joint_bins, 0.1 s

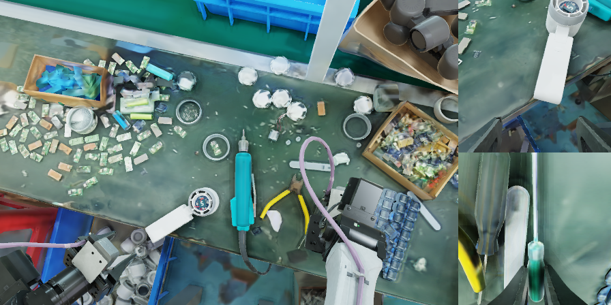R joints -13 106 60 -44 0 -11, 299 -210 16, 0 0 -100, -4 -100 0, 11. L joints 52 69 28 -45 49 83, 201 189 88, 63 -43 -65, -56 -83 0, 55. Camera 295 -79 850, 17 12 -98, 19 -98 -9

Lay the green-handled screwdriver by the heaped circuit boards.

129 125 133 119 128 129 0 128 128 128 128 128 128 160
